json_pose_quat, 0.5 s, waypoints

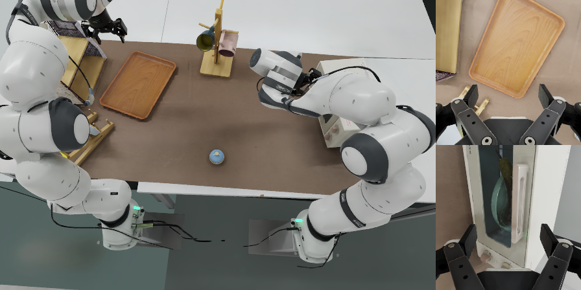R 514 -367 205, 12 -80 -59, 11 -58 81, 80. L 592 459 318, 9 0 -100, 15 -99 1, 88. Camera -153 8 1077, 40 1 -92, 6 -100 2
{"right": {"position": [0.514, -0.367, 0.205], "rotation": [0.454, 0.888, 0.073, 0.027], "gripper": 0.080}, "left": {"position": [0.592, 0.459, 0.318], "rotation": [0.001, 0.996, 0.075, 0.047], "gripper": 0.088}}

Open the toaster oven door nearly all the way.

{"right": {"position": [0.522, -0.380, 0.182], "rotation": [0.513, 0.855, 0.069, 0.040]}}
